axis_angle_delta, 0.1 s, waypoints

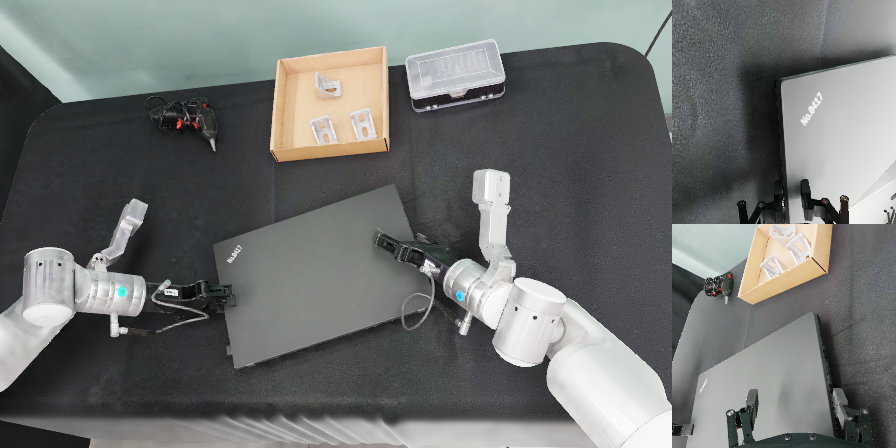R 501 -130 65, 65 61 -45, 17 -70 -70, 70. L 419 148 45, 16 -60 -78, 21 -75 62, 17. Camera 136 -222 873, 43 21 -88, 4 -98 -21

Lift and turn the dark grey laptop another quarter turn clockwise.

right position: -1.9 0.9 0.7; rotation: 0.07 -0.04 -1.00 13.1
left position: 5.5 0.6 0.6; rotation: -0.09 -0.03 -1.00 13.3; gripper: 0.4
